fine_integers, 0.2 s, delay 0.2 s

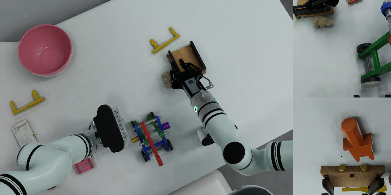R 404 -185 41, 87 -7 -49, 7 100 -1, 18. L 318 33 32, 9 -46 -88, -98 10 -16, 40. Camera 171 35 949, 21 -11 -97, -47 -88 0
40431,-18541,4092,737,20869,-511,1810,31805,3295,3196,18555,-21423,6163,3999

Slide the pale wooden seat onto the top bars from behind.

41617,-18453,3467,701,20890,-473,1746,31811,3303,3194,18545,-21415,6137,3948
